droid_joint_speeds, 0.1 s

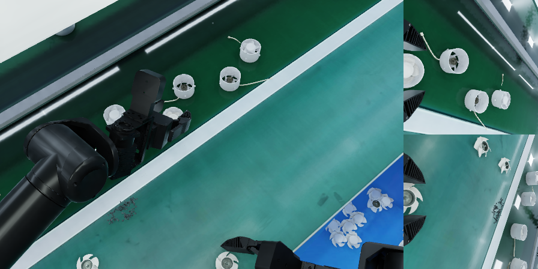R joints -1 -57 48 -142 -30 41 2, 245 -15 22, 32 70 -64, 91 -41 0, 43. L joints -41 35 -50 -99 61 46 21, 573 63 44, 66 -39 -65, -51 -86 0, 56. Camera 148 37 768, 45 -4 -89, -9 -100 0

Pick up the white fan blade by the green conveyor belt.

[0.01, -0.01, 0.00, 0.00, 0.00, -0.01, 0.00, 0.67, 0.00, 0.00, 0.00, 0.00, -0.01, -0.01, 0.00, 0.40]
